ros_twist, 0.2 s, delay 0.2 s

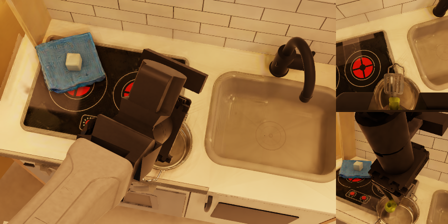R 310 -86 66, 52 -12 -85, -26 -97 -2, 15. Camera 97 -145 780, 35 6 -94, 18 -98 0

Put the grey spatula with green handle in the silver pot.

twist: {linear: {x: -0.002, y: -0.002, z: -0.026}, angular: {x: -0.01, y: -0.02, z: -0.01}}
gripper: {position: 0.000}
